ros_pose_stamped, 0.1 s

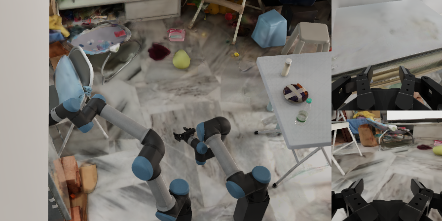R 667 112 325, 86 41 -29, 41 -91 -5, 85. L 267 976 1065, 13 75 -65, 98 -17 0, 49. Camera -1178 539 2800, 64 -11 -76, -17 -98 0
right_pose: {position: {x: 0.6665, y: 0.1117, z: 0.3246}, orientation: {x: -0.788, y: -0.156, z: -0.577, w: 0.145}}
right_gripper: {position: 0.0847}
left_pose: {position: {x: 0.2667, y: 0.9761, z: 1.0645}, orientation: {x: -0.695, y: -0.583, z: -0.321, w: 0.271}}
left_gripper: {position: 0.0487}

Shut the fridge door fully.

right_gripper: {position: 0.0849}
left_pose: {position: {x: 0.2647, y: 0.9602, z: 1.0812}, orientation: {x: -0.695, y: -0.583, z: -0.321, w: 0.272}}
left_gripper: {position: 0.0847}
